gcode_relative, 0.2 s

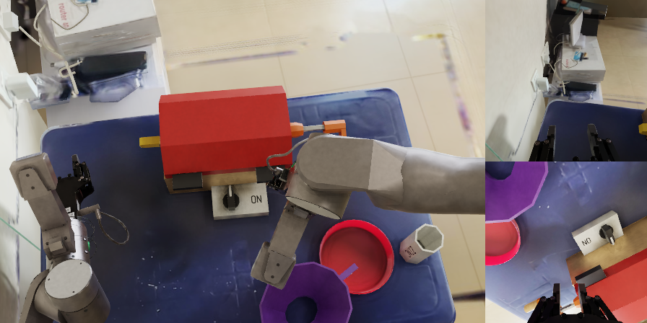R 410 -104 152, 23 0 -97, 52 84 13, 23. L 506 260 146, 89 16 -43, 18 -98 0, 41. Camera 153 12 988, 36 -5 -93, -14 -99 0

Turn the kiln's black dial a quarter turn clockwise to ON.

T1 G91 G1 X1.8 Y22.2 Z-13.7 A-2.0 B-1.9 C7.2 S23.4
T2 G91 G1 X0.0 Y0.0 Z0.0 A0.0 B0.0 C0.0 S42.2
